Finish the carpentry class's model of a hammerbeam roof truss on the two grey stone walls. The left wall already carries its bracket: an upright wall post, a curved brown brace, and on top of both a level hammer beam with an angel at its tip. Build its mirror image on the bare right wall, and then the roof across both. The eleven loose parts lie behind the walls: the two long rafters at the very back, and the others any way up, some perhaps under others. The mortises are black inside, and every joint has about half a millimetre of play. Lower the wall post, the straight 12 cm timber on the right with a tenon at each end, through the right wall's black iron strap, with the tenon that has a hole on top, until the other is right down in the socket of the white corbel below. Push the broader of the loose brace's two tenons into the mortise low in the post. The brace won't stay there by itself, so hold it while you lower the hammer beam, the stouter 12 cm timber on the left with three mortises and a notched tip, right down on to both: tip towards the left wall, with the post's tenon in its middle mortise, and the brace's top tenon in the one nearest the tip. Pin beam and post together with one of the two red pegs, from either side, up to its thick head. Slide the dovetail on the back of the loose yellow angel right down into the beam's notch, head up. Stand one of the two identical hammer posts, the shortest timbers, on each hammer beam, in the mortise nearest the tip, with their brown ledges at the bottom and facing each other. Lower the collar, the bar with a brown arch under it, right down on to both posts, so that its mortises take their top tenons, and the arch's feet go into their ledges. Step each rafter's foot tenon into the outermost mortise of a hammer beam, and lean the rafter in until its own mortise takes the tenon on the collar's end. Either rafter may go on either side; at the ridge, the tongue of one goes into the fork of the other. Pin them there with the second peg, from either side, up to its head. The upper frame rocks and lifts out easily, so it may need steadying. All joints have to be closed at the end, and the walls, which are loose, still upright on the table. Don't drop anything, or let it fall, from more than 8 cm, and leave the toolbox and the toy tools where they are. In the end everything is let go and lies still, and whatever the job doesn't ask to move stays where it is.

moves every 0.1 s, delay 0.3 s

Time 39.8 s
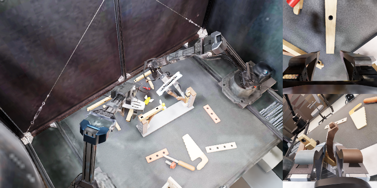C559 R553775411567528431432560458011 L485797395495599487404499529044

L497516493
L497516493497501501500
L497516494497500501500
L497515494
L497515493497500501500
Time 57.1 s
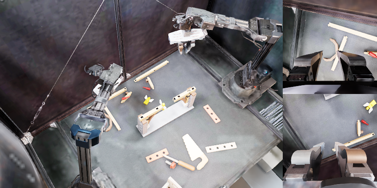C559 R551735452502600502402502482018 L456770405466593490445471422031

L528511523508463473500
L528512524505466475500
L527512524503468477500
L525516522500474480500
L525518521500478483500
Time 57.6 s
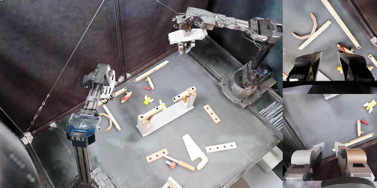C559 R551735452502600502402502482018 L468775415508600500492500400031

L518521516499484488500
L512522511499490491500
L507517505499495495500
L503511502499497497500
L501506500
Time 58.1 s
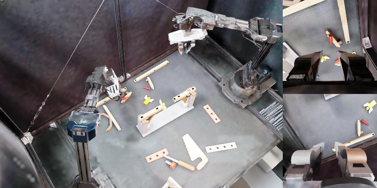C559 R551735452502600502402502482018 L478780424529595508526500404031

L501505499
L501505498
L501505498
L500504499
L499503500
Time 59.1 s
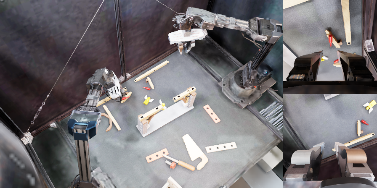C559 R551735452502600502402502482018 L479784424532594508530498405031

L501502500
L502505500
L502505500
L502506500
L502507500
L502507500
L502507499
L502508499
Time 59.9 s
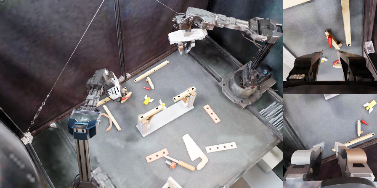C559 R551735452502600502402502482018 L479786425532594509531498405031

L503507499
L502507499
L502508499
L502507499
L502507500
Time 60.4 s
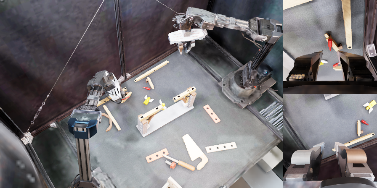C559 R551735452502600502402502482018 L479789425532594509531498405031

L502508499
L502507499
L502507499
L502507500
L502507499
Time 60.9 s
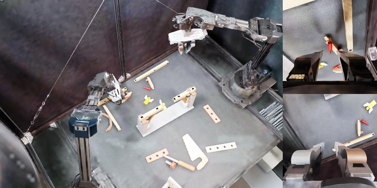C559 R551735452502600502402502482018 L479792425532594509531498405031

L502508499
L502508499
L501507500
L502507500
L502507500
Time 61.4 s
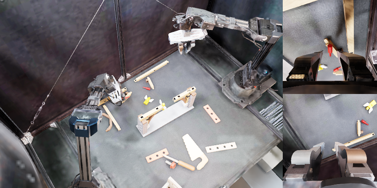C559 R551735452502600502402502482018 L479794425532594509531498405031

L501506499
L502505499
L502505499
L502504499
L502502499
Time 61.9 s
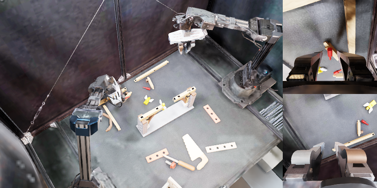C559 R551735452502600502402502482018 L479797425532594509531498405031

hold
hold
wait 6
L501500500500501500469
L501500500500501500469
L501500500500500500482
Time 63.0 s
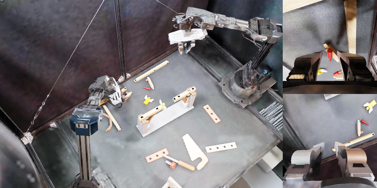C559 R551735452502600502402502482018 L479798425532594509530498405031

L500501501500500500491
L501500500500500500491
L501501499499500500491
hold
hold
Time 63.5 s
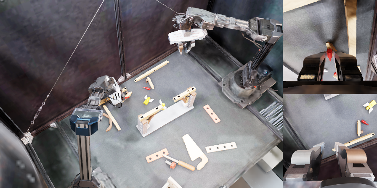C559 R551735452502600502402502482018 L479798425533594509530498405010

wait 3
L500495500
L500489500
L503482501501502500491
L506473504503504499491
L521470509509511495491
L534469514513518492491
L553470516518527488491
L565470517522532486491
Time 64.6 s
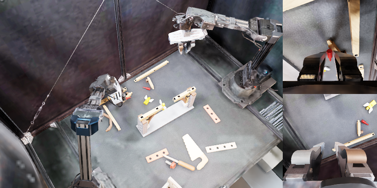C559 R551735452502600502402502482018 L481796423534594505526496403010

L571473515525533484491
L572471514526533484491
L572468513529532484491
L571464512530530483491
L567463509531527483491
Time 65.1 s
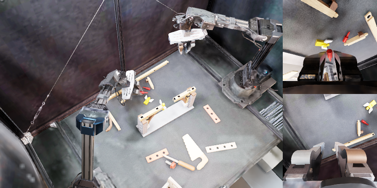C559 R551735452502600502402502482018 L506786428554584510481524405010

L564461508532525483491
L557462506530521485491
L552463505528518486491
L541468501522512488491
L533472496517508491491
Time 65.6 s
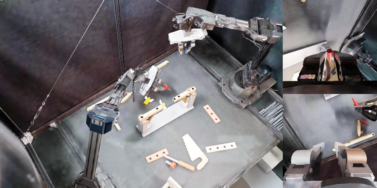C559 R551735452502600502402502482018 L536775429577563512454567442010

L522479492511504494491
L516482490507501496491
L508485493504500497491
L502481499504499497491
L498480503504499498491
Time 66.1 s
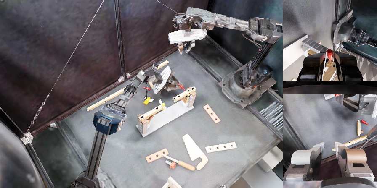C559 R551735452502600502402502482018 L553769425586550511455583468010

L497480503504499498491
L497479504504499498491
L498479503504499498491
L498484503504499498491
L498493502
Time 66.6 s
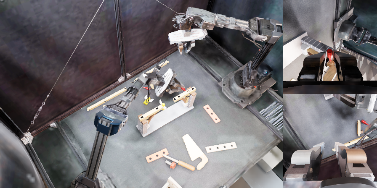C559 R551735452502600502402502482018 L555770423586550511455584469010

L498497502
L498498502
L498499502
L498500502
L498500502
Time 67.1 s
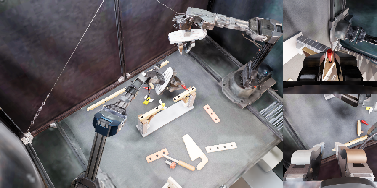C559 R551735452502600502402502482018 L555765423587548513457586471010

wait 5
L501499499
L502500498
L502499498500501500491
L502499497
L502499497
L502499498
L502499498
L502500498
L503500498
L502500498
L502500498
L502500498
L502500498
L502500499
hold
hold
hold
hold
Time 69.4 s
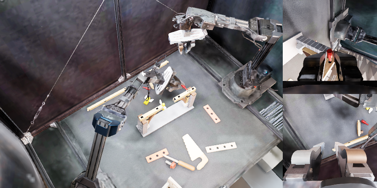C559 R551735452502600502402502482018 L554765423587548513457586472010

L501500499
hold
L501500498
L502500496
L502500496
L502501496
L502501496
L503500496
L502501496
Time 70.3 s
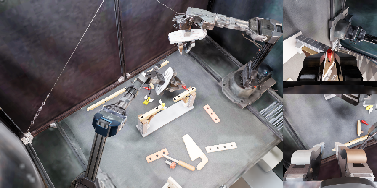C559 R551735452502600502402502482018 L555765423587548513457586472010

L503500495
L503501495
L503501495
L503499495
L503499494
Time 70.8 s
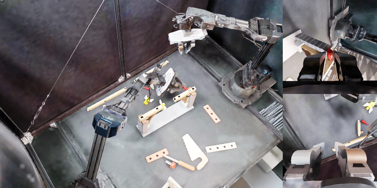C559 R551735452502600502402502482018 L556765421587548513457586472010

L503499495
L503500495
L504500494
L504500494
L505499493
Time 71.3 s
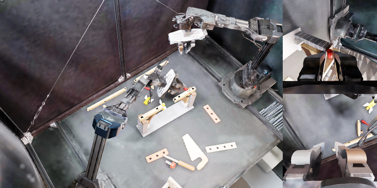C559 R551735452502600502402502482018 L557765419587548513457586472010

L506500491
L506500492
L500500500500500500491
L500500500
hold
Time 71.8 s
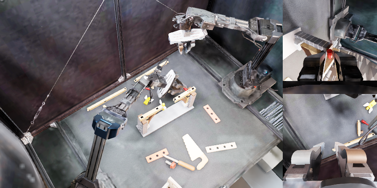C559 R551735452502600502402502482018 L557765419587548515458586471010

hold
L501500499500500500506
hold
L501501498
L502500497
L503501496
L503501495
L504500494
L505501493
L505500493
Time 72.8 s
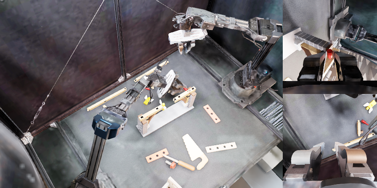C559 R551735452502600502402502482018 L557765419586548515458586471010

L505501491
L505500492
L505500492
L505500492
L506500492
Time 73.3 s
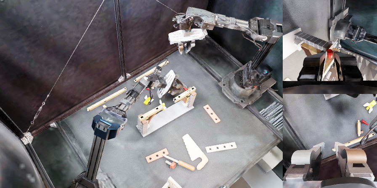C559 R551735452502600502402502482018 L557765419586548516458586471010

L505501492
L500500500500500500500
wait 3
L501499499
L501500498
L502500497
L503500496
L504499495
L504501494
L505500493
L505500492
L505500492
L500500500500500500500
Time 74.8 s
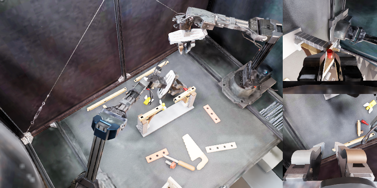C559 R551735452502600502402502482018 L556765419586548518458586470010

L500500500
L501501500
L501501502
L502500501
L502500500
L503500498
L503501498
L505500496
L505501496
L505501495
L506501494
L506501493
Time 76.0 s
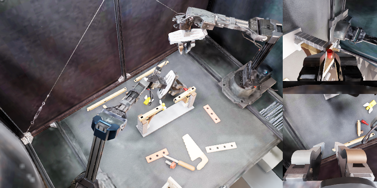C559 R551735452502600502402502482018 L556765419586548518459586470010

L506500493
L507501493
L506500493
L506500493
L506500493
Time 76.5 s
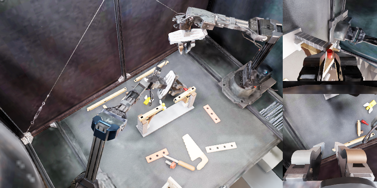C559 R551735452502600502402502482018 L556765419586548519459586469010

L506500493
L506501493
L506500493
L506501494
L506501493
L506501494
L505501495500503500500
L505501497500505500500
L504501499500506500500
L503502502499506499500
L503502503499504499500
L503502503
L504502501
L504502500
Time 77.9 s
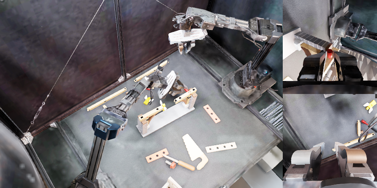C559 R551735452502600502402502482018 L557764418587548514457586472010

L505503500
L506503498
L506503498
L506502499
L506502498
L505503499
L505502499
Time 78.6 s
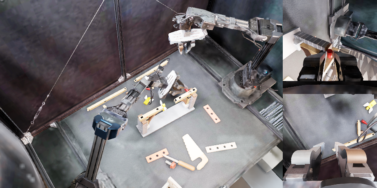C559 R551735452502600502402502482018 L558764418587548513457586473010

L506502498
L505503498
L504503499
L504501498
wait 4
R500500500500500500540 L501501500500501500514
R500500500500500500540 L501501500500501500514
R500500500500500500529 L499500501500501500509
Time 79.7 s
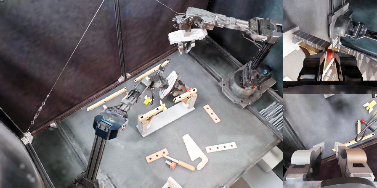C559 R551735452502600502402502482018 L559765417587547513457586472010

R500500499500500500510 L496504502
L496504501
L496503501
L497503501
L497503501
